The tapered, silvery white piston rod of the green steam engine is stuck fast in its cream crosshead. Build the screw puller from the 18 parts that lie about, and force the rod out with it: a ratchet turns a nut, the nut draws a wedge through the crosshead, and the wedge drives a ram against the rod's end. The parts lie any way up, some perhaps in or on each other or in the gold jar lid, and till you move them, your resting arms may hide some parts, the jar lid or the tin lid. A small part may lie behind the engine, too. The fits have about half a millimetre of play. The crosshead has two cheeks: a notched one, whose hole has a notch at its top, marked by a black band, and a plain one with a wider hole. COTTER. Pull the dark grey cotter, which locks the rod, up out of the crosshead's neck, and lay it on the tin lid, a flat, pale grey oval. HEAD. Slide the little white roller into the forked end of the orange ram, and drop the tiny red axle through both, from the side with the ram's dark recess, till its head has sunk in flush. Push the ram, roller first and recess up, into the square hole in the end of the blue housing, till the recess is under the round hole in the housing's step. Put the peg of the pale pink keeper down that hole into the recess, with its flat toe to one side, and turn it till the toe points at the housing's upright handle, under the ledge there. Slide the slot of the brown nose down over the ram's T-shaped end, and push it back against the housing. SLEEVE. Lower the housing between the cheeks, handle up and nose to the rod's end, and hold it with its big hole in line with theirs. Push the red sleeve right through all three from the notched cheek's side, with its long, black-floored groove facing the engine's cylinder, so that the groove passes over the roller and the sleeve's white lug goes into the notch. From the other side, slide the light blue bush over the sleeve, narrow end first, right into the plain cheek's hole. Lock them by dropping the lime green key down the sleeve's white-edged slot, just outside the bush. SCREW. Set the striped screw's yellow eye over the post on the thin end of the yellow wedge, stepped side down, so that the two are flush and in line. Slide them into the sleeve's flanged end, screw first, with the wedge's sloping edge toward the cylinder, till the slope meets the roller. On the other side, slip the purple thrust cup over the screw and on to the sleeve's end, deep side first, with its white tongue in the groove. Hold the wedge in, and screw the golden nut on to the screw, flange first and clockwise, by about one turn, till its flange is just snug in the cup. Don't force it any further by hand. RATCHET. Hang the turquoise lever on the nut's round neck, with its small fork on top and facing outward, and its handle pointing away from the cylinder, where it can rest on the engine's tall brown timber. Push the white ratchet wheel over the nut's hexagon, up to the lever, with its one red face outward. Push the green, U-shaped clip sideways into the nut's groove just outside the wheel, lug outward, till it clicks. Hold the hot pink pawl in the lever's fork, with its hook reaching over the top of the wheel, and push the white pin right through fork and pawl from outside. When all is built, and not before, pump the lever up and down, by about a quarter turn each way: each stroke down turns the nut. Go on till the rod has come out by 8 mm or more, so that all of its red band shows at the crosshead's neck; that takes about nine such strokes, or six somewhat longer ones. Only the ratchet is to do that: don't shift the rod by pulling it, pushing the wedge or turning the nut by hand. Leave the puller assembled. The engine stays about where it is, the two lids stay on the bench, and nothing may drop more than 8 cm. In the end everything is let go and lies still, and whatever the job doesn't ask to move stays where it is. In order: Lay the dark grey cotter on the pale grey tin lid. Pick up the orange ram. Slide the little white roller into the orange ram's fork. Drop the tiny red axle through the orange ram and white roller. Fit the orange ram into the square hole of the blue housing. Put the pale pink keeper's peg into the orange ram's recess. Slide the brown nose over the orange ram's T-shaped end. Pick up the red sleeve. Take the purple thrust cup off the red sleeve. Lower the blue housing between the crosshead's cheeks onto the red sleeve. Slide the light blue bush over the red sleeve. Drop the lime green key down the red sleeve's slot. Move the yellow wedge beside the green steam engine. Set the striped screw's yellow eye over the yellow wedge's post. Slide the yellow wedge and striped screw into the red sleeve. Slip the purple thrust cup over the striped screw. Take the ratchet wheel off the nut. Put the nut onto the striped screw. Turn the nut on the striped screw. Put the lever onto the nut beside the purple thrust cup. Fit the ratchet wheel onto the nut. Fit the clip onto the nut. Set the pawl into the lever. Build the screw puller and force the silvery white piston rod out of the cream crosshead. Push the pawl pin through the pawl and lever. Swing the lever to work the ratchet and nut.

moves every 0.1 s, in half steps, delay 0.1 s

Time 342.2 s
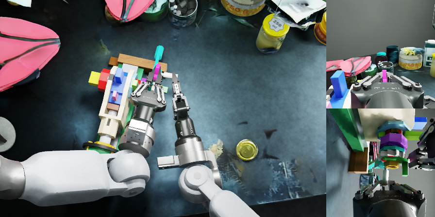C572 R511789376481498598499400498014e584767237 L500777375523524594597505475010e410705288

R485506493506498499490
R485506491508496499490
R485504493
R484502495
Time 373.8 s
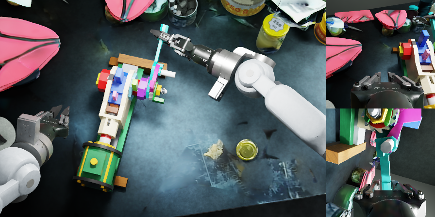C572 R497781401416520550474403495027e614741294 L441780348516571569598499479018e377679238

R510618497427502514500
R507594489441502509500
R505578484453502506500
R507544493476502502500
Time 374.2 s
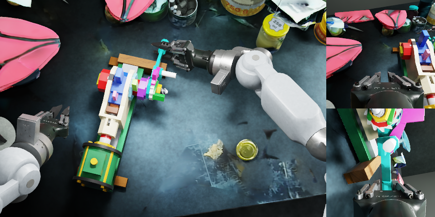C572 R497802399412533535485412545027e605744298 L441780348516571569598499479018e377679238

R510522503494502500500e501494508
R513482515521502494500e524484504
R514456523539502487500
R504410520564500483500
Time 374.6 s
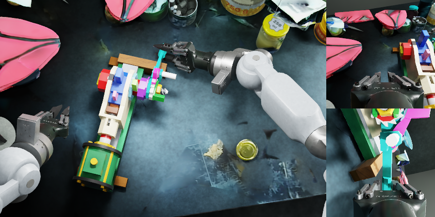C572 R499802401414533539483410539027e606743298 L441780348516571569598499479018e377679238

R497382514580498483500
R489362487590496481500
R487358469594496480500
R477368442590496481500
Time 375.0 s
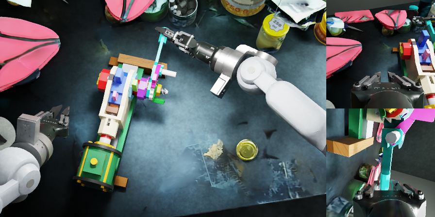C572 R500779404419518555468407482027e616739295 L441780348516571569598499479018e377679238

R476384430584496481500
R476416428565496485500
R479438436551498490500
R487472463527498494500
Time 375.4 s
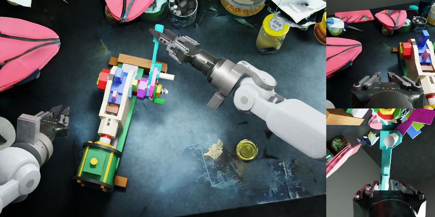C572 R497758393419496559457436436027e623736291 L441780348516571569598499479018e377679238

R493494483506498499500
R505518516482498504500
R507536537461498511500
R513562559438502517500
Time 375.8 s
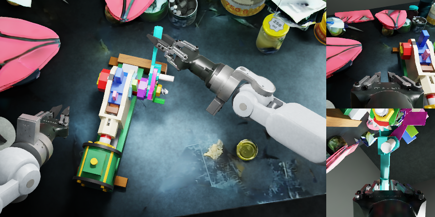C572 R497761392418500557459430441027e622736291 L441780348516571569598499479018e377679238

R513582565424502520500
R514610553414500521500
R516632544406502520500
R512638519408502518500
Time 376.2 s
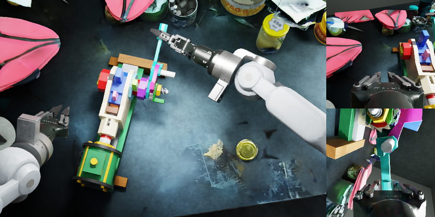C572 R497778401416517552472405487027e616739295 L441780348516571569598499479018e377679238

R506630500414502517500
R505608488433502512500
R501584484447502510500
R505550490472502504500e483498513
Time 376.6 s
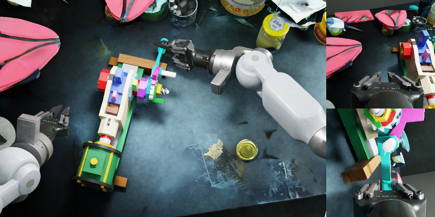C572 R497802399412532536486412545027e606742299 L441780348516571569598499479018e377679238

R508522501492502497500e499494510
R508508503
R504502502
hold
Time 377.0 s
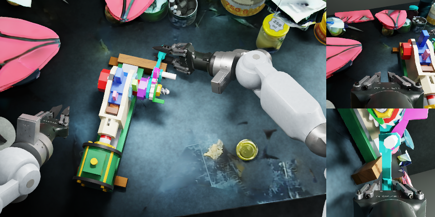C572 R498805399413535535485413548027e604742300 L441780348516571569598499479018e377679238

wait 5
R500500500500500500512
R500500500500500500512
R500498500500500502509
R498498500
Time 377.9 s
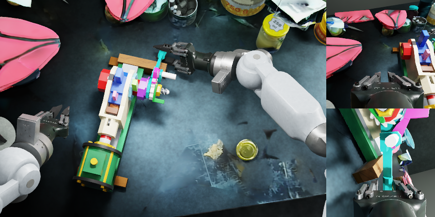C572 R498805399413535535485414548037e604742300 L441780348516571569598499479018e377679238

hold
R496498498
R496498498
R521490490
R544480480
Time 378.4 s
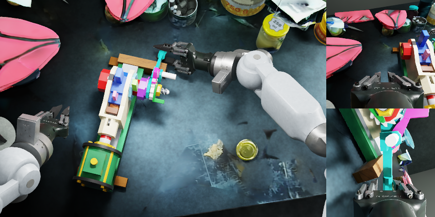C572 R498805398413534535485413548038e606742300 L441780348516571569598499479018e377679238

R564474477
R564470475
R539480485
R544466484e551466488
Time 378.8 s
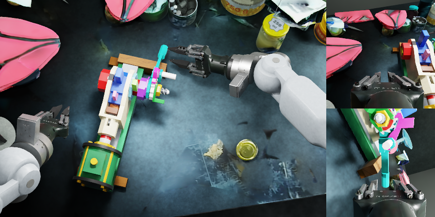C572 R509800394413534535486414548038e617738295 L441780348516571569598499479018e377679238

R554444474e570452480
R574430474
R567422469
R540452481
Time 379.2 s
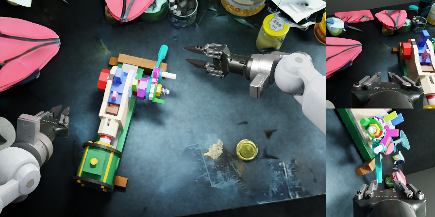C572 R522787389413534535486414549038e629730291 L441780348516571569598499479018e377679238

R513484493
R496502496
hold
hold
